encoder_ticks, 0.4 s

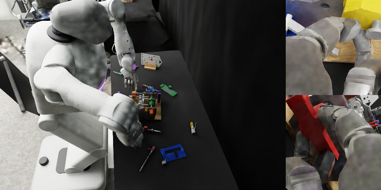R joints 109 -36 -78 101 12 2 17, 284 -94 79, -30 94 -19, -30 10 95, 22, tips -44 -80 196, -43 -111 197, -24 -78 97, -5 -82 91, 16 -87 80. L joints 95 -39 -56 95 44 0 -4, 331 113 72, 8 -97 -24, -21 22 -95, 0, tips -38 91 188, -39 95 188, -25 77 99, -5 79 94, 14 83 85. Camera 259 -829 1058, 8 68 -73, 99 -12 0
3292,1640,1165,3197,2187,2075,2241,22,-44,-80,196,-43,-111,197,-24,-78,97,-5,-82,91,16,-87,80,3124,1606,1410,3124,2547,2052,2003,0,-38,91,188,-39,95,188,-25,77,99,-5,79,94,14,83,85

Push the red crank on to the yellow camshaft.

3287,1647,1173,3195,2193,2072,2237,0,-44,-80,196,-43,-111,197,-24,-78,97,-5,-82,91,16,-87,80,3124,1606,1410,3124,2547,2052,2003,0,-38,90,188,-39,95,188,-25,77,99,-5,79,94,14,83,85
